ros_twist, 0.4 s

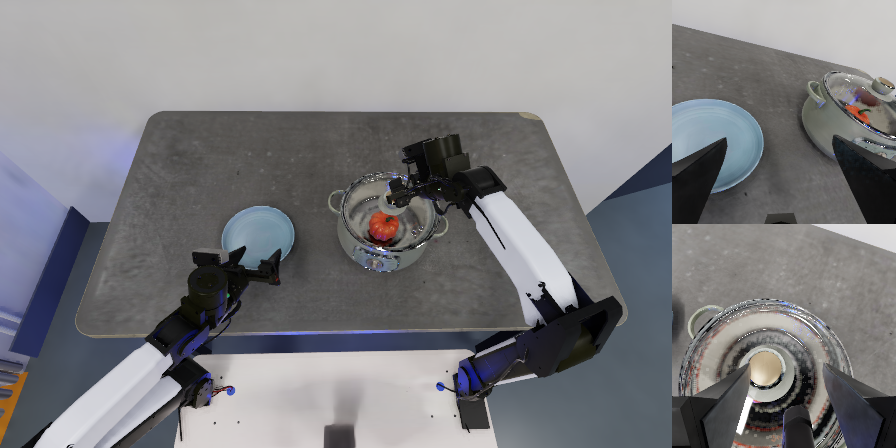R 391 -168 236, 58 21 -79, 37 -93 2, 59. L 256 161 184, 84 -39 -37, -26 -90 36, 88. Camera -82 18 876, 51 -3 -86, -2 -100 2

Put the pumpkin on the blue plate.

right_twist: {linear: {x: -0.019, y: 0.048, z: -0.064}, angular: {x: -0.08, y: 0.02, z: 0.04}}
right_gripper: {position: 0.075}
left_twist: {linear: {x: 0.000, y: 0.000, z: 0.000}, angular: {x: 0.00, y: 0.00, z: 0.00}}
left_gripper: {position: 0.088}
